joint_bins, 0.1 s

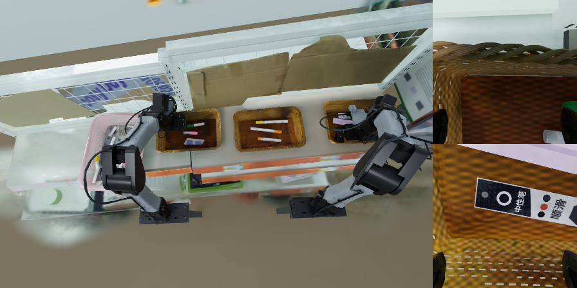R joints -34 101 65 -52 -3 -32, 265 -473 43, 5 3 -100, -2 -100 -3, 98. L joints -7 104 65 -34 -2 -8, 385 271 43, 31 1 -95, 3 -100 0, 98. Camera -24 -4 957, 31 8 -95, -4 -99 -10

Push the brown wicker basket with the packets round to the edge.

123 129 130 127 128 121 255 128 128 128 128 128 128 255
